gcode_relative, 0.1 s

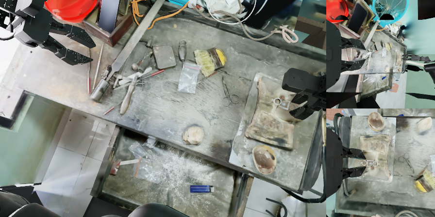R 505 -233 42, 0 0 -100, 99 15 0, 31. L 351 371 173, 21 -64 -74, -95 -31 0, 37. Camera 158 56 828, 21 10 -97, 43 -90 0

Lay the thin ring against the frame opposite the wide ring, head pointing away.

T1 G91 G1 X0.3 Y-1.0 Z5.7 A0.0 B0.0 C0.0 S31.4
T2 G91 G1 X0.0 Y0.0 Z0.0 A0.0 B0.0 C0.0 S38.0
